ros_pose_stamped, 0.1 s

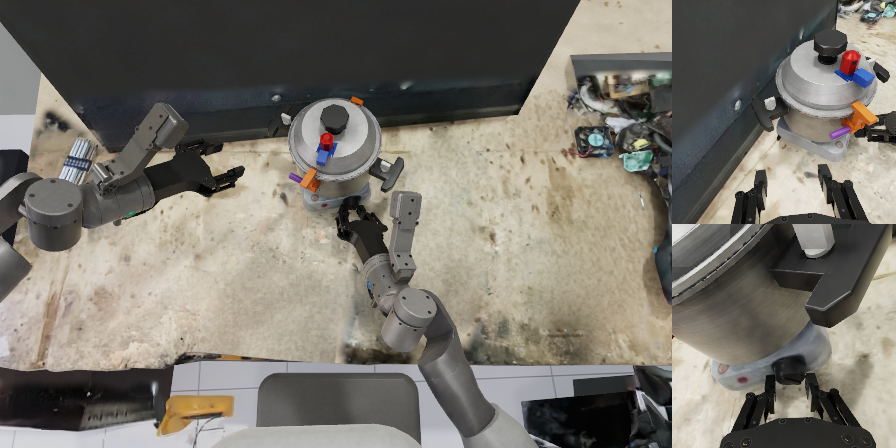R 469 -29 31, 85 29 -44, 11 -91 -39, 29. L 496 172 183, 56 -66 -50, -76 -65 0, 50. Camera 146 0 849, 34 0 -94, 0 -100 0
right_pose: {position: {x: 0.4691, y: -0.0288, z: 0.0314}, orientation: {x: -0.848, y: 0.050, z: -0.487, w: 0.201}}
right_gripper: {position: 0.0285}
left_pose: {position: {x: 0.4958, y: 0.1716, z: 0.1829}, orientation: {x: 0.786, y: -0.365, z: 0.454, w: 0.210}}
left_gripper: {position: 0.0495}

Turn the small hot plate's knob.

right_pose: {position: {x: 0.4691, y: -0.0288, z: 0.0314}, orientation: {x: -0.848, y: 0.051, z: -0.487, w: 0.202}}
right_gripper: {position: 0.0241}
left_pose: {position: {x: 0.4958, y: 0.1716, z: 0.1828}, orientation: {x: 0.785, y: -0.365, z: 0.454, w: 0.211}}
left_gripper: {position: 0.0490}
